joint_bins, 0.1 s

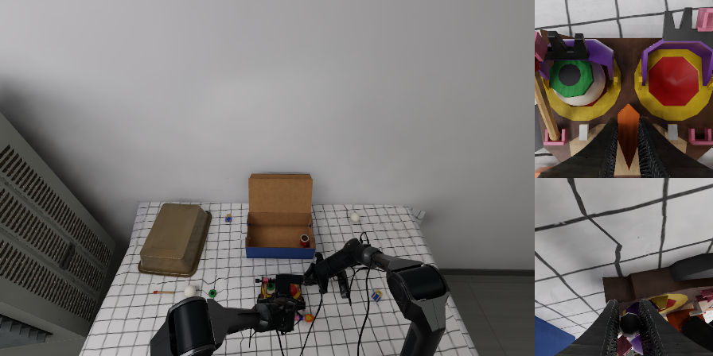R joints 14 110 -55 53 50 69, 279 -89 45, -11 62 -78, -98 5 17, 14. L joints -68 105 -56 39 38 -96, 212 3 48, 44 -2 -90, -4 -100 0, 14. Camera -67 48 936, 69 1 -73, 1 -100 0

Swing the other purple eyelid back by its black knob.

128 128 129 129 128 127 21 128 128 128 128 128 128 68
